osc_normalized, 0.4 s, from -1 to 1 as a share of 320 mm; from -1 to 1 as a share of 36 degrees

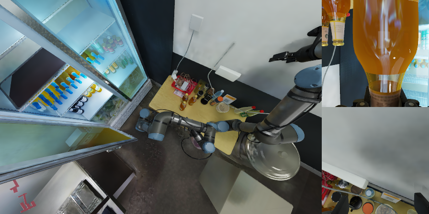R 383 -472 705, 46 2 -89, 3 -100 -1, 88. L -10 -26 340, 73 67 -11, -67 74 0, 35. Camera -145 106 1226, 23 14 -96, 19 -98 -9

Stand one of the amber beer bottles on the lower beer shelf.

[0.000, 0.000, 0.000, 0.000, 0.000, 0.000, -1.00, -0.358, 0.507, 0.044, -0.006, 0.036, 0.229, 1.00]
